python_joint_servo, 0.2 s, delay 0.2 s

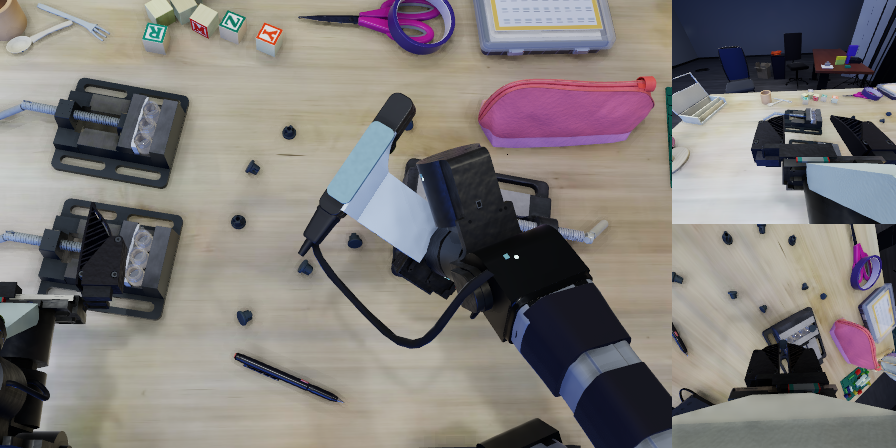R joints 21 67 45 -42 3 -38, 265 -153 105, 43 11 -90, 78 -53 31, 15. L joints 0 0 1 -3 0 2, 261 244 182, 100 -1 -5, -1 -100 -5, 97. Camera 8 -2 859, 33 -7 -94, -1 -100 7
right.servo_j([0.369, 1.177, 0.792, -0.738, 0.058, -0.664])
right.gripper.move(0.015)
left.servo_j([-0.004, 0.000, 0.012, -0.058, 0.006, 0.042])
left.gripper.move(0.097)

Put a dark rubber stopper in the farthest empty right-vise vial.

right.servo_j([0.219, 1.086, 0.720, -0.498, -0.075, -0.435])
right.gripper.move(0.010)
